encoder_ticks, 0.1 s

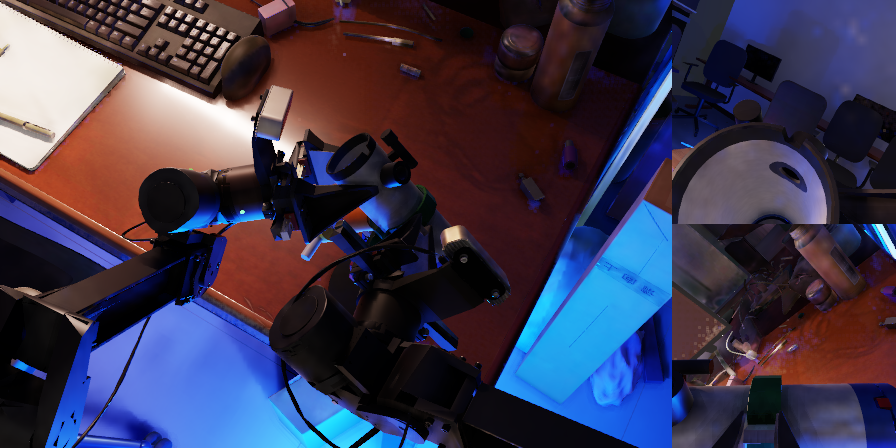R joints 61 94 78 -28 75 88, 334 -59 260, 93 -31 -21, -37 -63 -69, 16. L joints -20 115 69 80 64 -55, 390 -8 269, 4 -97 22, -90 6 43, 56. Camera 2 -4 879, 48 4 -88, 2 -100 -3
2743,3122,2938,1724,2900,3052,16,1817,3360,2833,2957,2780,1423,56

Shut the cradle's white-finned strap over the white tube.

2753,3139,2942,1710,2917,3072,12,1817,3360,2833,2957,2780,1423,15
